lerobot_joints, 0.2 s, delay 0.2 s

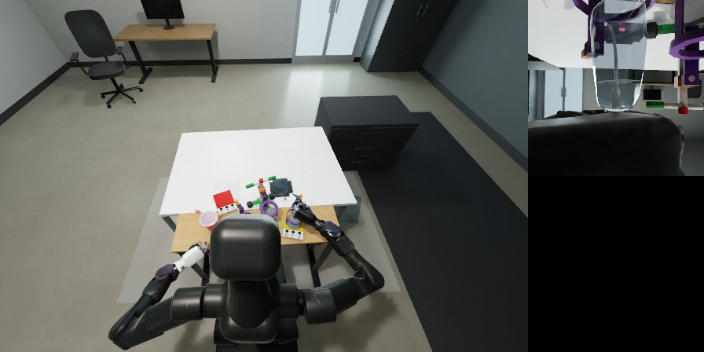R joints -28 -54 28 -13 -119 -6 -28, 477 -196 214, 92 16 -36, -18 98 -1, 24, tips -54 93 165, -58 136 178, -50 91 113, -69 94 108, -86 95 101. L joints 13 55 -15 -7 121 6 43, 318 321 36, 92 18 -34, 19 -98 0, 44, tips -5 113 152, -4 179 160, 16 107 102, 27 112 103, 43 113 105. Camera -95 -35 1141, 63 1 -78, 2 -100 0
{"right_j1.pos": -28.0, "right_j2.pos": -54.3, "right_j3.pos": 27.7, "right_j4.pos": -13.5, "right_j5.pos": -119.0, "right_j6.pos": -6.1, "right_j7.pos": -28.4, "right_grip.pos": 29, "right_thumb_x.pos": -53.8, "right_thumb_y.pos": 92.9, "right_thumb_z.pos": 165.0, "right_index_x.pos": -58.3, "right_index_y.pos": 136.2, "right_index_z.pos": 178.4, "right_middle_x.pos": -50.4, "right_middle_y.pos": 91.4, "right_middle_z.pos": 112.9, "right_ring_x.pos": -69.3, "right_ring_y.pos": 93.9, "right_ring_z.pos": 108.5, "right_little_x.pos": -86.4, "right_little_y.pos": 95.4, "right_little_z.pos": 101.3, "left_j1.pos": 13.1, "left_j2.pos": 55.0, "left_j3.pos": -14.5, "left_j4.pos": -7.3, "left_j5.pos": 120.5, "left_j6.pos": 6.4, "left_j7.pos": 43.4, "left_grip.pos": 51, "left_thumb_x.pos": -4.8, "left_thumb_y.pos": 113.2, "left_thumb_z.pos": 152.1, "left_index_x.pos": -3.7, "left_index_y.pos": 178.8, "left_index_z.pos": 159.6, "left_middle_x.pos": 16.1, "left_middle_y.pos": 107.2, "left_middle_z.pos": 101.6, "left_ring_x.pos": 26.6, "left_ring_y.pos": 112.0, "left_ring_z.pos": 103.3, "left_little_x.pos": 42.7, "left_little_y.pos": 113.3, "left_little_z.pos": 105.2}

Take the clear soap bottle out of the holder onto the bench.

{"right_j1.pos": -28.1, "right_j2.pos": -54.4, "right_j3.pos": 27.8, "right_j4.pos": -13.6, "right_j5.pos": -119.0, "right_j6.pos": -5.3, "right_j7.pos": -27.8, "right_grip.pos": 0, "right_thumb_x.pos": -53.9, "right_thumb_y.pos": 92.3, "right_thumb_z.pos": 165.2, "right_index_x.pos": -58.3, "right_index_y.pos": 136.6, "right_index_z.pos": 178.4, "right_middle_x.pos": -50.4, "right_middle_y.pos": 91.4, "right_middle_z.pos": 112.9, "right_ring_x.pos": -69.3, "right_ring_y.pos": 93.9, "right_ring_z.pos": 108.5, "right_little_x.pos": -86.4, "right_little_y.pos": 95.4, "right_little_z.pos": 101.3, "left_j1.pos": 13.1, "left_j2.pos": 54.9, "left_j3.pos": -14.5, "left_j4.pos": -7.3, "left_j5.pos": 120.5, "left_j6.pos": 6.3, "left_j7.pos": 43.4, "left_grip.pos": 58, "left_thumb_x.pos": -4.8, "left_thumb_y.pos": 113.6, "left_thumb_z.pos": 152.0, "left_index_x.pos": -3.7, "left_index_y.pos": 178.2, "left_index_z.pos": 159.7, "left_middle_x.pos": 16.1, "left_middle_y.pos": 107.2, "left_middle_z.pos": 101.6, "left_ring_x.pos": 26.6, "left_ring_y.pos": 112.0, "left_ring_z.pos": 103.3, "left_little_x.pos": 42.7, "left_little_y.pos": 113.3, "left_little_z.pos": 105.2}
